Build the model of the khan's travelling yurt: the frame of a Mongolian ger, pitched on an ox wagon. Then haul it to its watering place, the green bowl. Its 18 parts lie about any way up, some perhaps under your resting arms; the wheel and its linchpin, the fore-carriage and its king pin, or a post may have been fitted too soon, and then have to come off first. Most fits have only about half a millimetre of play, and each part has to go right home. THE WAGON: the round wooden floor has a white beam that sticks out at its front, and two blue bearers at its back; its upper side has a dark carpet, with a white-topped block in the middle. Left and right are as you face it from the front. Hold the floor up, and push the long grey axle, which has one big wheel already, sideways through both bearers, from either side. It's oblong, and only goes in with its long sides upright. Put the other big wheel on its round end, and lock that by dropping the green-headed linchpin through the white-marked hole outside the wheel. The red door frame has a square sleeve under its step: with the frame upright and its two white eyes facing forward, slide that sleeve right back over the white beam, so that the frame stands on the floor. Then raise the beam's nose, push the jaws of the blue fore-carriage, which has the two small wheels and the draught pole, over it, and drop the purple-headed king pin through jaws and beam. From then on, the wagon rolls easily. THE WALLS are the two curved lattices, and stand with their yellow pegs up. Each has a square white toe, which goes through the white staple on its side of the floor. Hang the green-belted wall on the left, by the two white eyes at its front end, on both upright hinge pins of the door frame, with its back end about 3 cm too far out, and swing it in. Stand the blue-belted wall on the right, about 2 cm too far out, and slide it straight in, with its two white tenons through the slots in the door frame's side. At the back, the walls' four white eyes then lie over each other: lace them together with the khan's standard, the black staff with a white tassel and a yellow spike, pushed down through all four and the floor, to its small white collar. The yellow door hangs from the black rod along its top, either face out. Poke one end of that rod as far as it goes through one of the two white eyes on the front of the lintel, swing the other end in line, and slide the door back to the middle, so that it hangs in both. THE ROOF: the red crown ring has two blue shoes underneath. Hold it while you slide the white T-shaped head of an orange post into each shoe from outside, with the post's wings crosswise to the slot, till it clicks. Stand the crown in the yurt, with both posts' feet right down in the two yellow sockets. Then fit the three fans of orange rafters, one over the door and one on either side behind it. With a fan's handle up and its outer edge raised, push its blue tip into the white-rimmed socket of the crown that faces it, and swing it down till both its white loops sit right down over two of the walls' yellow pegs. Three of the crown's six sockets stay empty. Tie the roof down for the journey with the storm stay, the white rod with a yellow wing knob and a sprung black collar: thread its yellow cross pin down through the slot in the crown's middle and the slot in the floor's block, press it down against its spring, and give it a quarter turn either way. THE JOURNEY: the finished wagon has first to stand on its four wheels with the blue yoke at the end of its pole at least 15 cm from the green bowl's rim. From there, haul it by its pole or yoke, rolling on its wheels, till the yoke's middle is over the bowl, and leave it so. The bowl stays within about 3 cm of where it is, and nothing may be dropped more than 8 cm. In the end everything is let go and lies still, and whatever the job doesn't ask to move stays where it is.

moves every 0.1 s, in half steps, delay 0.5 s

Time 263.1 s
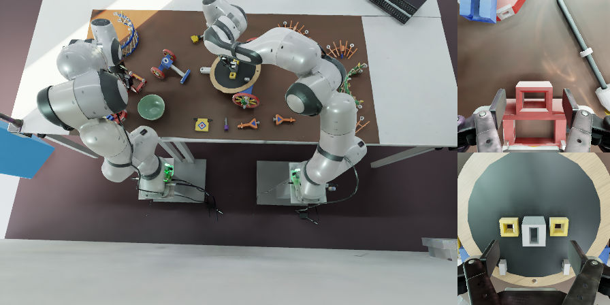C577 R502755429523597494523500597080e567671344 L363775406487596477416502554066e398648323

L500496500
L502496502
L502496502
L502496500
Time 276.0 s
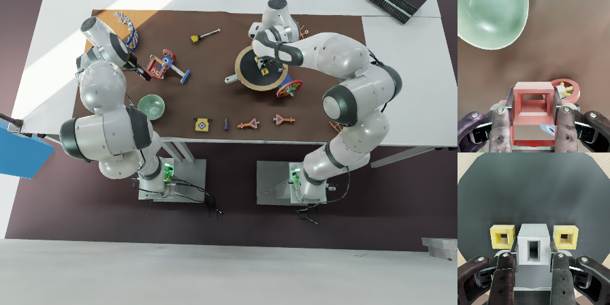C577 R540759429499600499462500593034e591652327 L403753407529595507430516569041e418649295

L564506483526504481490
L566512481526504479490
L568514481526504479490
L560516481524502480490
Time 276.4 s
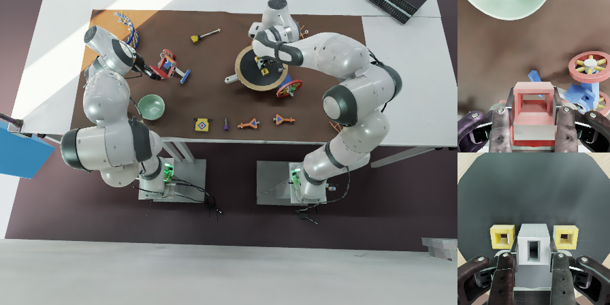C577 R540759429499600499462500593034e591652327 L415751407541590514436517574041e418650289

L562520479524502478490
L566522481526504479490
L560524481524504480490
L560532481522504480490
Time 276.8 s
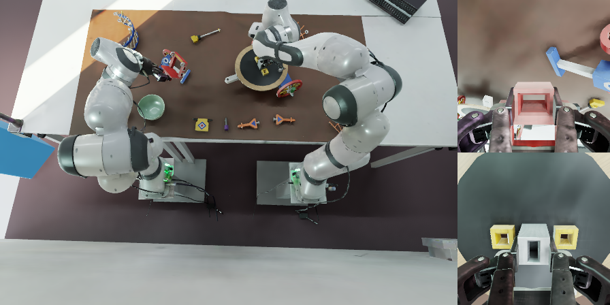C577 R540759429499600499462500593034e591652327 L429751407554581523442516580041e416651284

L562538483520504478490
L558544487518504478490
L560554489516504480490
L562560491516504480490
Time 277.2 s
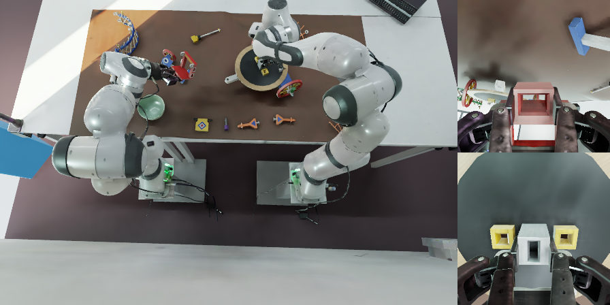C577 R540759429499600499462500593034e591652327 L444752406567568531449512585041e413650283

L562562491514506480490
L566568487514508480490
L570568487512508480490
L568566489512508480490
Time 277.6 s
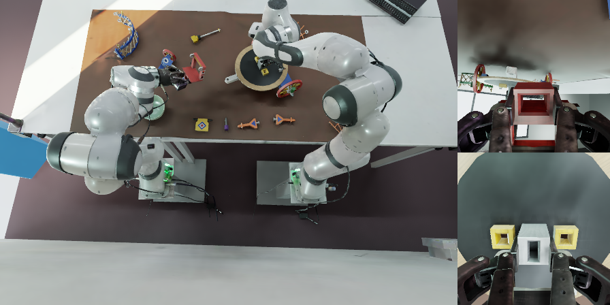C577 R540759429499600499462500593034e591652327 L454753405576555535453508588041e410649286

L550556493506506486490
L544550499504504490490
L538544503502502492490
L538538501502502494490
